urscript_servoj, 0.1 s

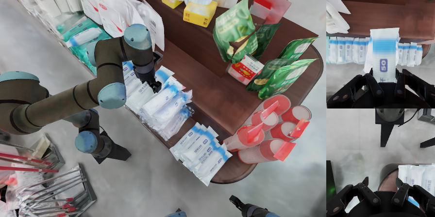R joints 61 -106 133 -117 -90 -29, 352 -428 240, 0 0 -100, 0 100 0, 88. L joints 57 -98 81 -74 -90 -217, 426 268 537, 0 -1 -100, 8 -100 1, 66. Camera 236 -54 1188, 22 29 -93, 71 -71 -5
servoj([1.0650, -1.8564, 2.3207, -2.0434, -1.5783, -0.4981]) # right
rq_move(0) # right
servoj([0.9964, -1.7023, 1.4215, -1.2948, -1.5720, -3.7807]) # left
rq_move(61) # left

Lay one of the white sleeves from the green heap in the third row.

servoj([0.8852, -1.5508, 1.4105, -1.4333, -1.5730, -3.8752]) # left
rq_move(176) # left
